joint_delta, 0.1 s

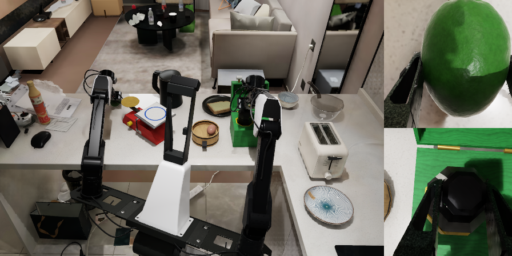R joints 24 107 -105 19 -5 -8, 528 -148 197, 67 29 -68, 40 -92 0, 30. L joints 32 130 -117 21 -16 3, 529 603 34, 54 19 -82, 32 -95 0, 57. Camera -623 -373 1003, 71 31 -63, 39 -92 -1

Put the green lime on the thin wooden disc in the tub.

R496501540463503498470 L497500498501500502459
